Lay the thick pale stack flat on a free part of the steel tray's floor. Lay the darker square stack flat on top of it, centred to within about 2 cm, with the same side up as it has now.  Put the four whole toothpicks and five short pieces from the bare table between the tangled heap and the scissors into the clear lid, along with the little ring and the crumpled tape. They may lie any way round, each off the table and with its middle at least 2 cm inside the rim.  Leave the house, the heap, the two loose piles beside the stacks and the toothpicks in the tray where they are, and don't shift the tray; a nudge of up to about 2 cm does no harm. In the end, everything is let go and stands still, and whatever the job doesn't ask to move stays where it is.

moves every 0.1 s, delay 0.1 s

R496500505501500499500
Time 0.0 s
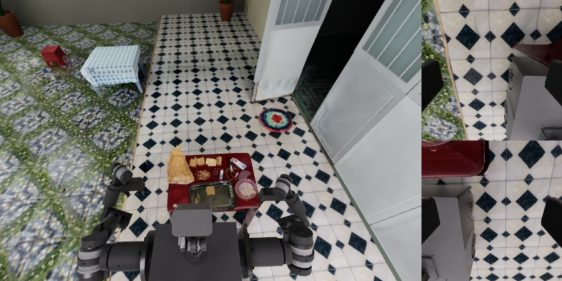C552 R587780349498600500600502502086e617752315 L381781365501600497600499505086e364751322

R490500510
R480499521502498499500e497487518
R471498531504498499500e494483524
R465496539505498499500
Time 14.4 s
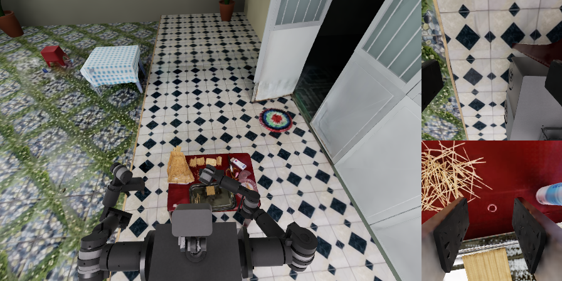C552 R502801403502595530600500492035e552728336 L381781365501600497600499505086e364751322

R500505502
R500503500
hold
hold
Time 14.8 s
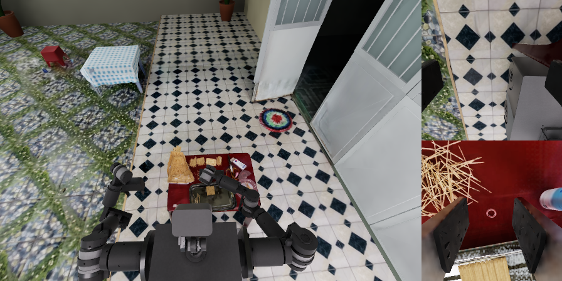C552 R502803404502595530600500492035e551727337 L381781365501600497600499505086e364751322

hold
R500505501500501500488
R501511501500501500488
R501513501500500500495
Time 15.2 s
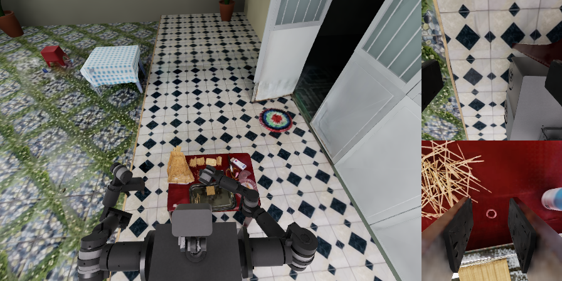C552 R502804404503595530600500491026e551727337 L381781365501600497600499505086e364751322

R500513500
R500509500
R500505500
hold
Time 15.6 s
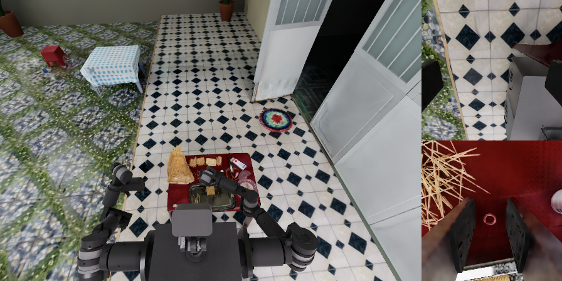C552 R502809404503595530600500491024e550727336 L381781365501600497600499505086e364751322

hold
hold
hold
R500500500500500500484
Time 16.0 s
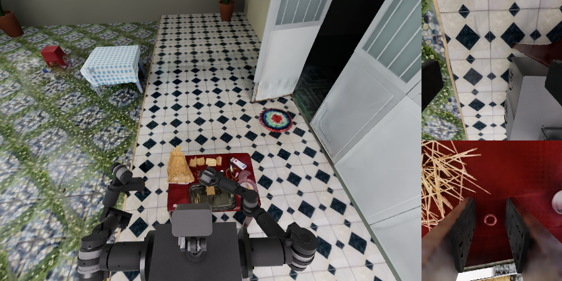C552 R502809405503595530600500491023e550726336 L381781365501600497600499505086e364751322

R500500500500500500484
R500500500500500500495
hold
hold
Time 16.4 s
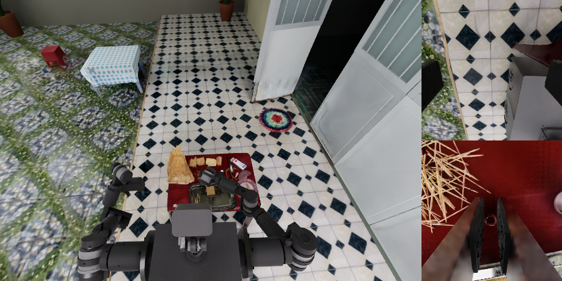C552 R502809405502595530600500491009e550726336 L381781365501600497600499505086e364751322

hold
R500493500
R500486500
R500484500
R501483501
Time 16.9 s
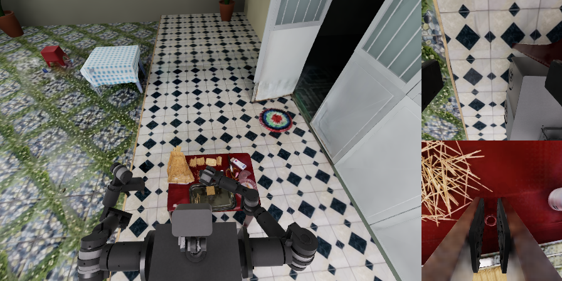C552 R502806404502595530600500491009e551725337 L381781365501600497600499505086e364751322

R501490501
R500497500
hold
hold
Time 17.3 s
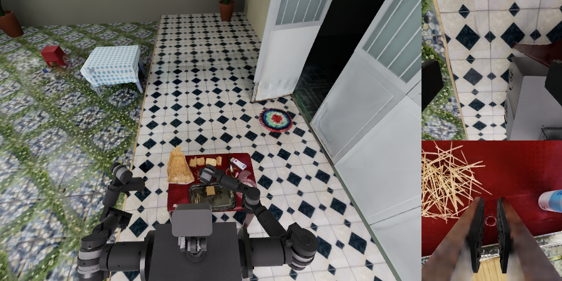C552 R502802404502595530600500491009e553724339 L381781365501600497600499505086e364751322

hold
R501496496
R502492492
R512485485500499500500
R521479479
R538481479500498500500
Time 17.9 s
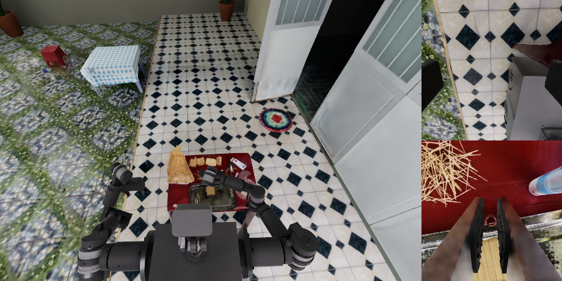C552 R504797399502595530600501492009e562726341 L381781365501600497600499505086e364751322

R550485479500497500500e555528496
R557493484500497500500e554534488
R558501487500498500500
R559509490500498500500
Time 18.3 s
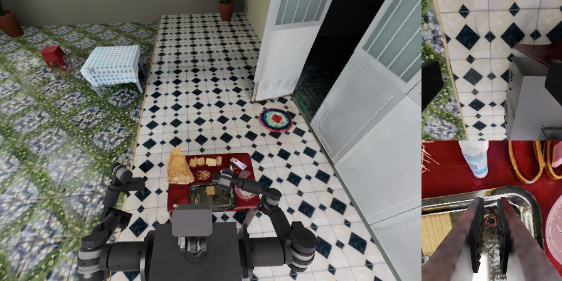C552 R525792391500595530600501497009e584734340 L381781365501600497600499505086e364751322

R558515493500498500500
R551521496500498500500e539521474
R544524497e531520473
R529522498500499500500
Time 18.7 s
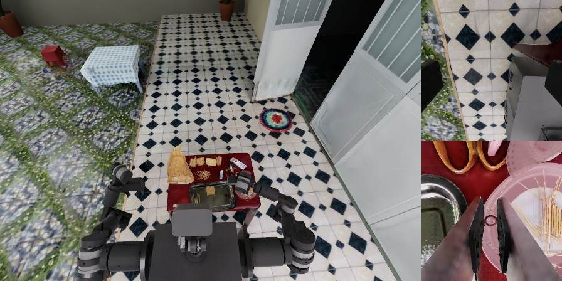C552 R548798389499595530600501500009e603741332 L381781365501600497600499505086e364751322

R517518500
R507514500
R503511499
R500505500
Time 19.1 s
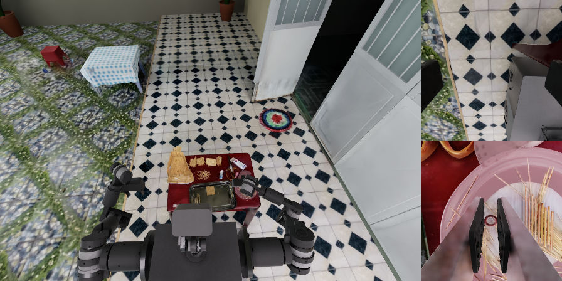C552 R554805389499595531600501501009e609745327 L381781365501600497600499505086e364751322

hold
hold
hold
hold
R500500500500500500539
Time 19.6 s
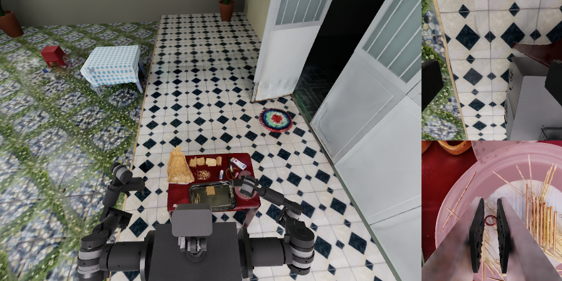C552 R554806389499595531600501501009e609745327 L381781365501600497600499505086e364751322

R500500500500500500539
R500500500500500500519
hold
hold
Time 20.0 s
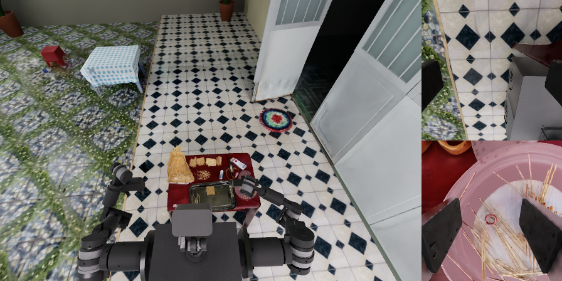C552 R554806389499595531600501501048e608745327 L381781365501600497600499505086e364751322

hold
R500494500
R501487500
R495477512502498500500
R488470525505496500500
R479466536507494500500
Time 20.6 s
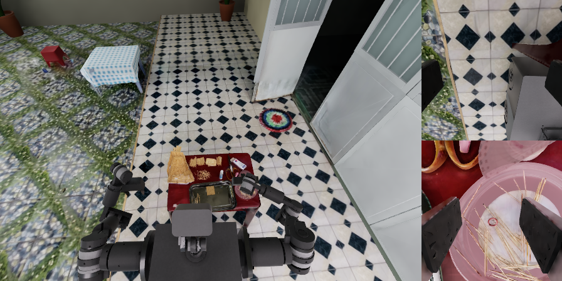C552 R553799392499595533600500503048e607742330 L381781365501600497600499505086e364751322

R473466543508492500500
R466471545510492501500e471492516
R463477545510492502500e467496512
R458488543510491502500
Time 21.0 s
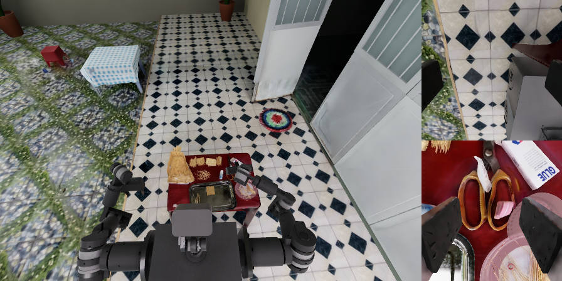C552 R541787410494590544599500514048e597737337 L381781365501600497600499505086e364751322

R454494543510491502500
R453504539510491503500
R452511537510491503500e461505499
R452521531509491503500e458508495
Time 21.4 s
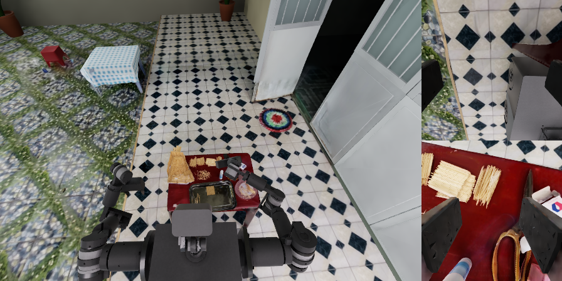C552 R522786428484582556596500528048e583735340 L381781365501600497600499505086e364751322

R450527526509492503500
R459528520507493502500
R466526515506494502500
R478519509503497502500
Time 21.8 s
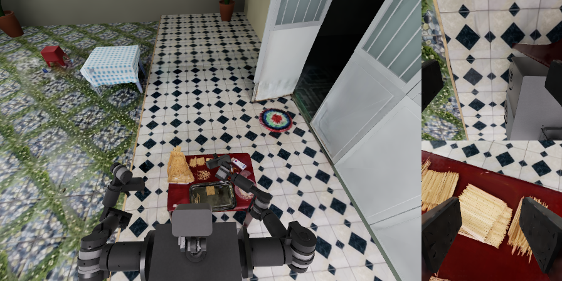C552 R504797438475574562592499538048e567736338 L381781365501600497600499505086e364751322

R487513503501498501500
R495508501
R498505500
R499503500
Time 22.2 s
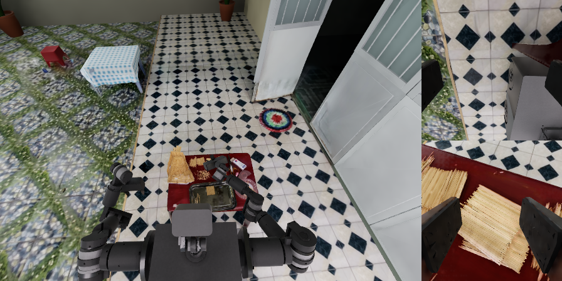C552 R499802440472572563591500540048e558735335 L381781365501600497600499505086e364751322

hold
Re505499502
Re505499502
hold
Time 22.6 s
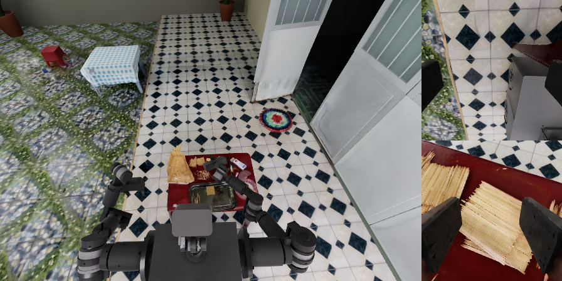C552 R499803439472573563591500541048e557735335 L381781365501600497600499505086e364751322

hold
hold
R500502499499500501512
R500505498498500502512
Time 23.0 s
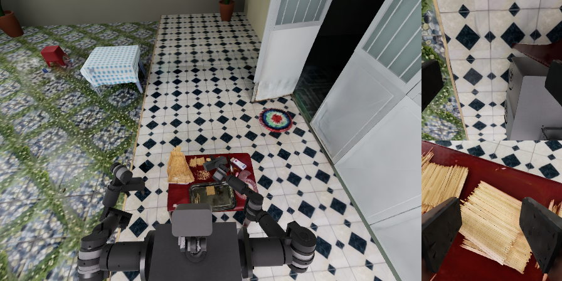C552 R499803439472573563591500541052e557735336 L381781365501600497600499505086e364751322

R500506499
R500506500
R499505495500497500500
R498504491499494500500
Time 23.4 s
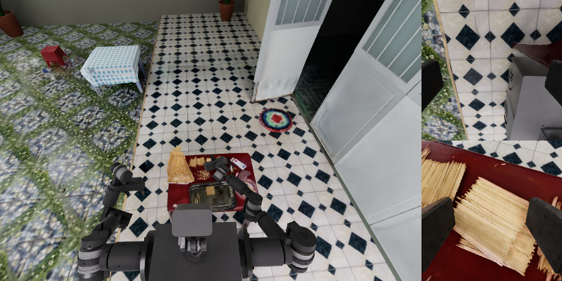C552 R498805439470573562591502542059e558735335 L381781365501600497600499505086e364751322

R501503487498490499500
R498502482498487499500e533499509
R499501482498487499500e531496509
R501499484498488498500
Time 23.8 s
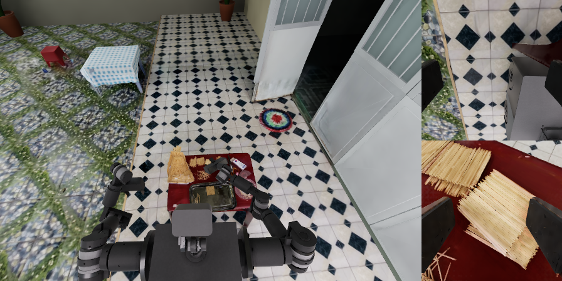C552 R497805433461574555582501557059e567736338 L381781365501600497600499505086e364751322

R501492491499496499500
R501486498500502499500
R501487502499511498500
R501490504498520498500e482492502
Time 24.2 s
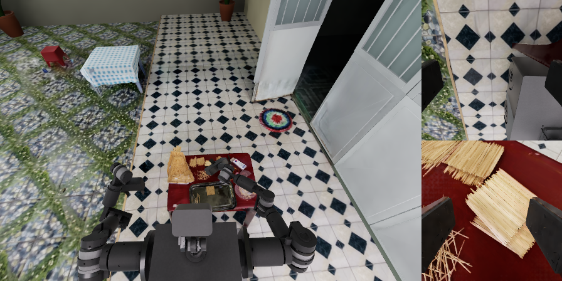C552 R498802430462576552581501558059e571735339 L381781365501600497600499505086e364751322

R499495503498522497500
R500499503498523497500
R498503501498516499500
R498505500499508500500
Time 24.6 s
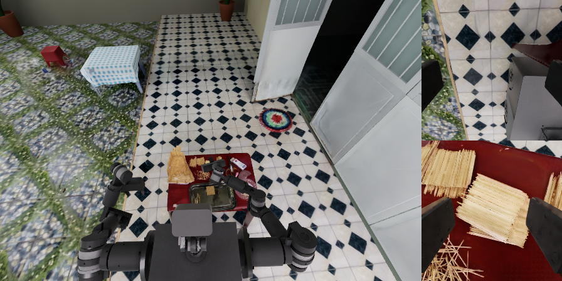C552 R498801431482579559596500529059e560731338 L381781365501600497600499505086e364751322

R500506500499504500500
R499505500
R499503500
hold
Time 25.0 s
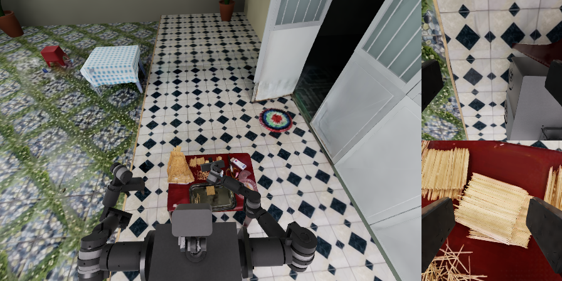C552 R498803432485580559597500524059e554731336 L381781365501600497600499505086e364751322

hold
hold
R500501501502501500526
R500502503503503500526
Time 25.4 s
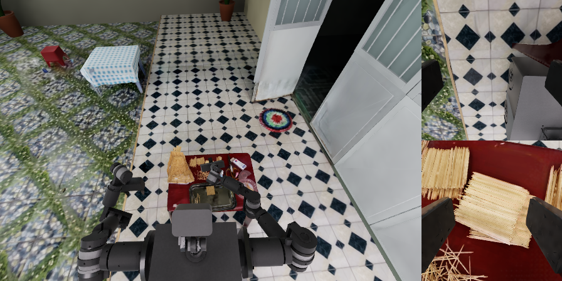C552 R498803432486579560597500523078e553731336 L381781365501600497600499505086e364751322

R500504503502502500507
R500506502502501501500
R500506500
R501506500
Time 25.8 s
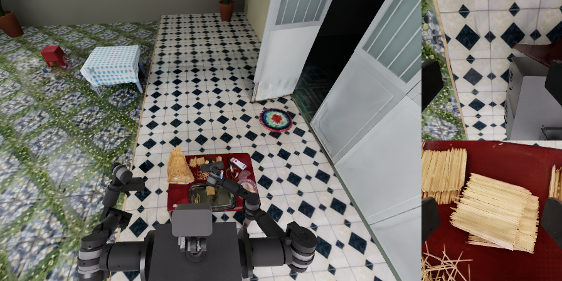C552 R498805432486577562598501521085e552732335 L381781365501600497600499505086e364751322

R500506500
R500505500
R499503499
Re496496500
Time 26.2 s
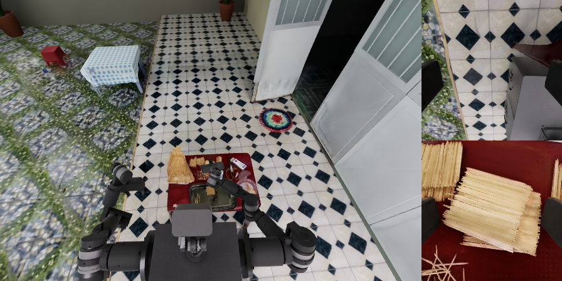C552 R498807433486577562598500521085e551733334 L381781365501600497600499505086e364751322

Re497496501
Re496496500
Re496496500
Re496496500
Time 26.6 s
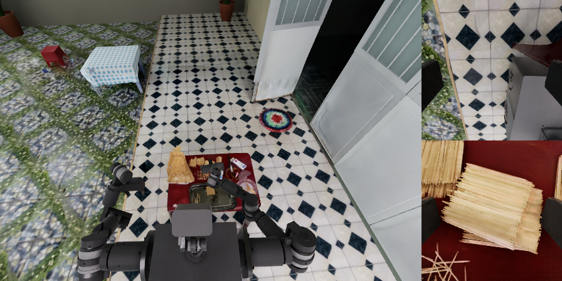C552 R498808432486577562598500521085e551733333 L381781365501600497600499505086e364751322

R500500501500500499466e494498498
R501500501499500499466e495498498
R500499500500500500473
R500500499500500501473
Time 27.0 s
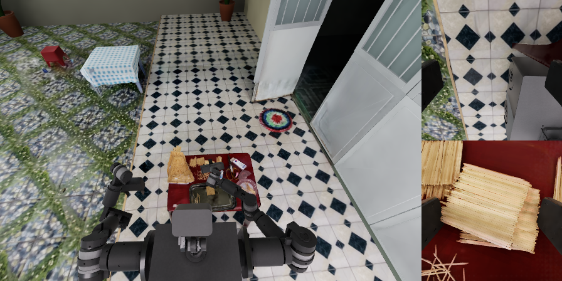C552 R498807432487577562598500521079e549732333 L381781365501600497600499505086e364751322

R501500500500500500473
R501495501e502499501
R500489500
R499487500
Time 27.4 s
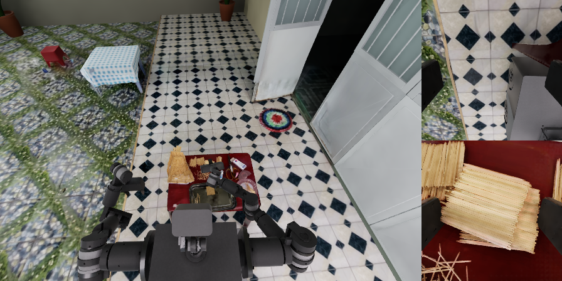C552 R497806432486577562598501521079e551732334 L381781365501600497600499505086e364751322

R501486501
R501492500
R501498501
hold
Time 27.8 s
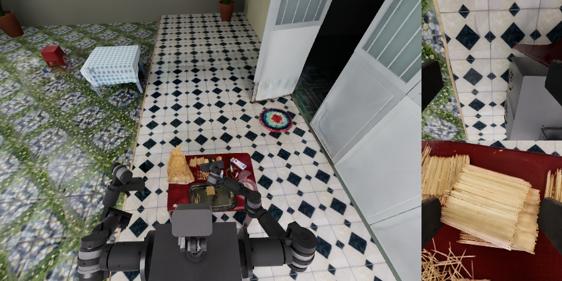C552 R498802432486577562598500521079e555731336 L381781365501600497600499505086e364751322

hold
hold
hold
R499495496
R497489492
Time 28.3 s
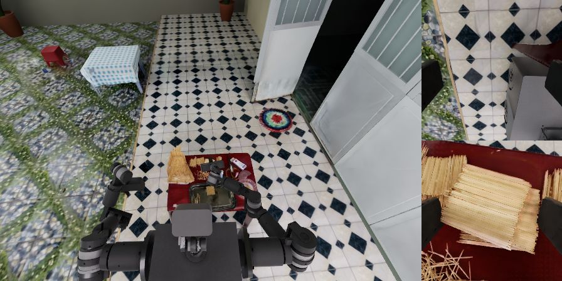C552 R497801431486577562598501521079e557731337 L381781365501600497600499505086e364751322

R498481481
R496476469500499500490
R497477456500498499490
R498481446500498500490
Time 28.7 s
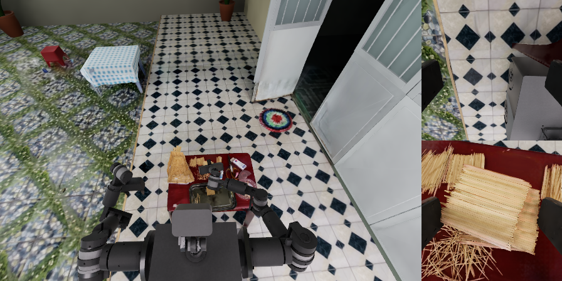C552 R495793421485577562597501522079e564732339 L381781365501600497600499505086e364751322

R499488442500497500490e520527488
R500494440e512532483
R500502439500498500490
R500507439
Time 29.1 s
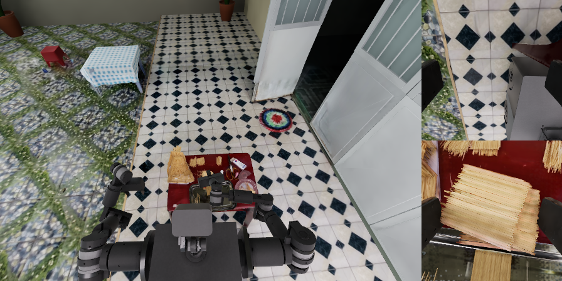C552 R494788396483577561597501526079e572741335 L381781365501600497600499505086e364751322

R500515440500498500490
R499520441500497500490
R501525449
R500529455500498500490
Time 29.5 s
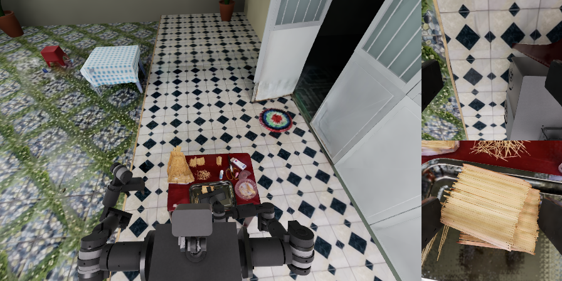C552 R494795371481577561596501529079e575751328 L381781365501600497600499505086e364751322

R500525469
R500520480
R500514491
R500511497
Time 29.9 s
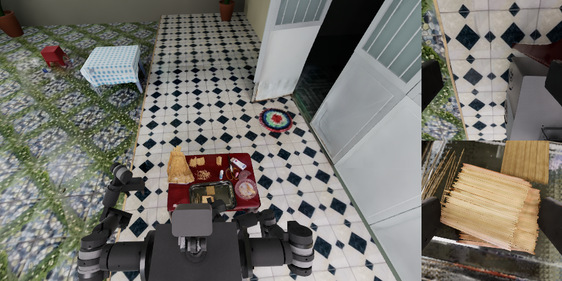C552 R494805359480577560595501530079e576757321 L381781365501600497600499505086e364751322

R501505500
hold
hold
hold
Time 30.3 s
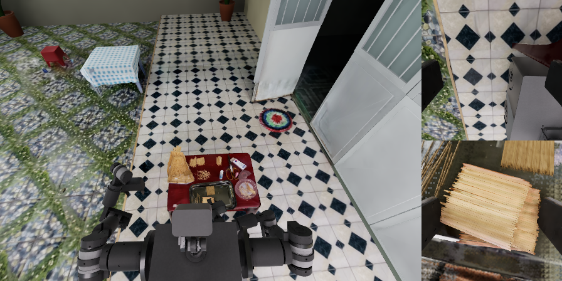C552 R495806359481577561595500530079e576757321 L381781365501600497600499505086e364751322

hold
R500500500500499500514
R500500500500499500507
hold
hold
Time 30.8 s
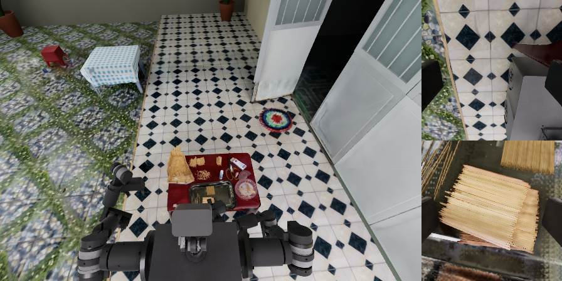C552 R495807359480577560595501531087e576757321 L381781365501600497600499505086e364751322

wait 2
R500493500
R500486500
R499477516501500500500
R498470530503499501500
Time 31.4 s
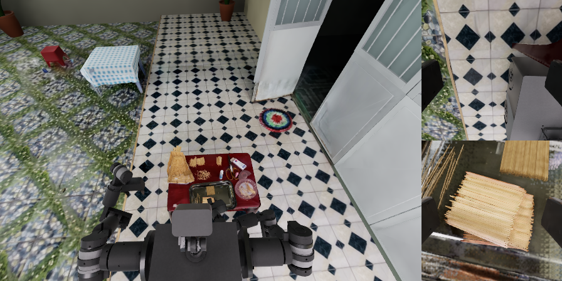C552 R495801361480577560595500531086e577755323 L381781365501600497600499505086e364751322

R497470545504498502500
R497474555505497502500
R498480561506497502500
R498485563506497502500
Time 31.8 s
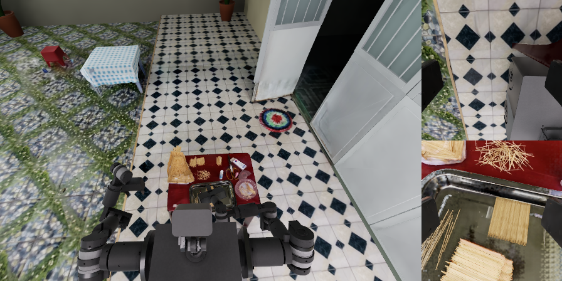C552 R493791380476573564594501535086e578749330 L381781365501600497600499505086e364751322

R498491564506497502500
R498495564506497503500
R498502563506497503500e496496503
R498506563506497502500e489498501
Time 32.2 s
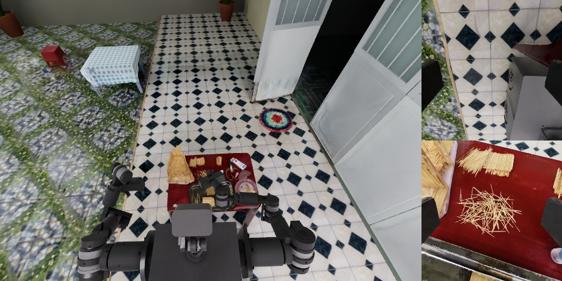C552 R492788407470566569592500540086e579742335 L381781365501600497600499505086e364751322

R497514559505497502500
R498519558505497503500
R499523548504497503500
R499524539503498502500
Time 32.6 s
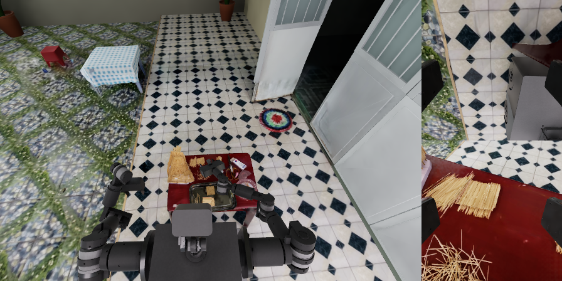C552 R491795432465559573590500543086e572741336 L381781365501600497600499505086e364751322

R498519523
R497513510502499501500
R498509503
R499507500
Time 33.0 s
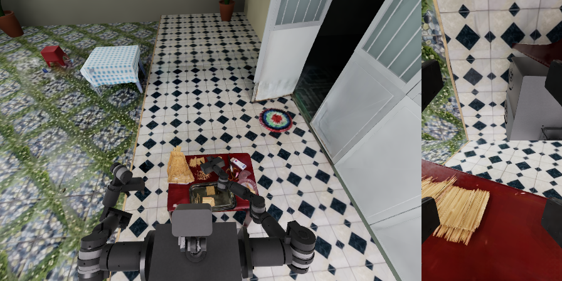C552 R491803441463556574589500545086e561740333 L381781365501600497600499505086e364751322

R499503500
hold
hold
hold
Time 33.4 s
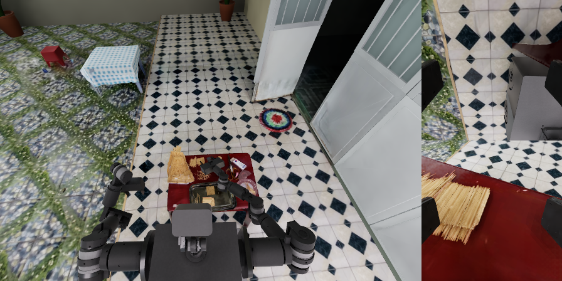C552 R491804441463556574589500545086e559740333 L381781365501600497600499505086e364751322

R500500500500500499460
R500500500500500499460
R500500500500500499472
R500501500500500499485
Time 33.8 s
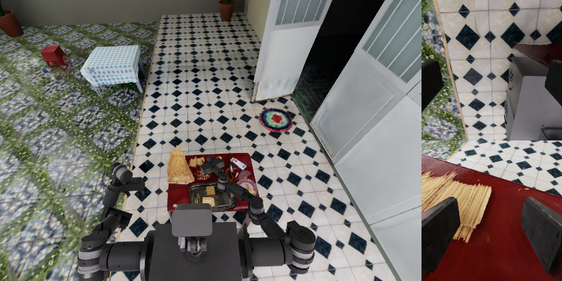C552 R491804441463557574589500545046e559740332 L381781365501600497600499505086e364751322

R500501500500500499494
hold
hold
R500500500501500499500
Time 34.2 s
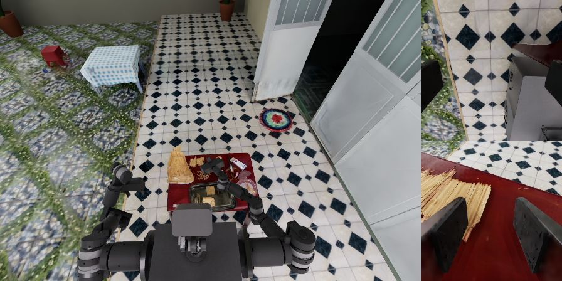C552 R491805441463557574589499545037e558740332 L381781365501600497600499505086e364751322

hold
hold
R500501500500500499500
hold
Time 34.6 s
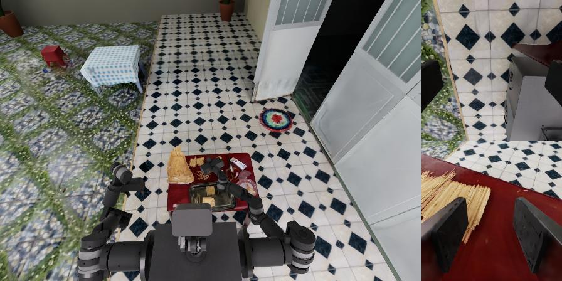C552 R491804441464557574589497545037e558740332 L381781365501600497600499505086e364751322

R499500499501500499500e502496504
Re503496504
R502500501
R500500501500500499500
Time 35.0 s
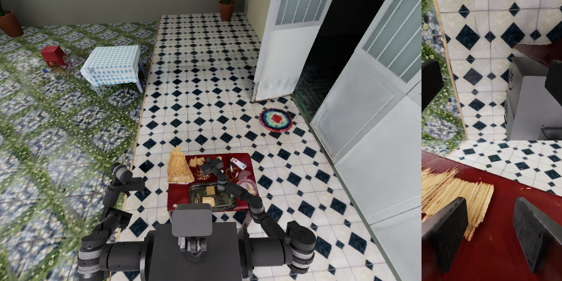C552 R490805440465557574589496545037e558739333 L381781365501600497600499505086e364751322

R500501500
R499500500501500499500
R500500500
R499501500
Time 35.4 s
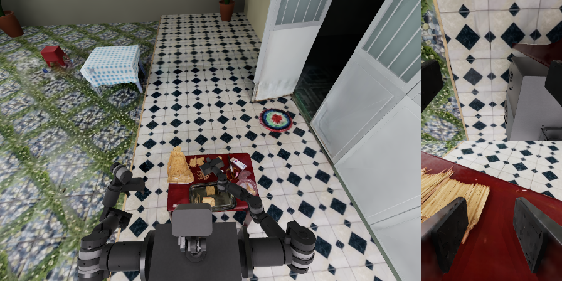C552 R491804441466556575589494545037e557739333 L381781365501600497600499505086e364751322

R500503500
R499505499e494499499
R504505497497500498500
R509504496495500496500
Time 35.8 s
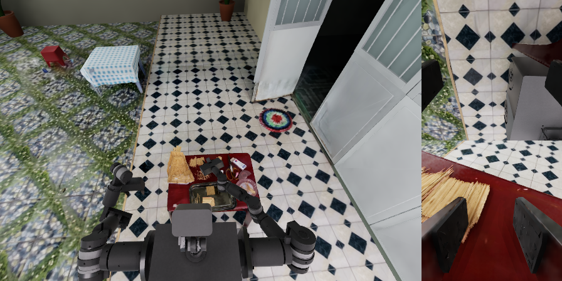C552 R491805441466557575589494545037e556739332 L381781365501600497600499505086e364751322

R518503493491501496500
R525503490488501494500
R525500492488501495500
R500500500500500500500
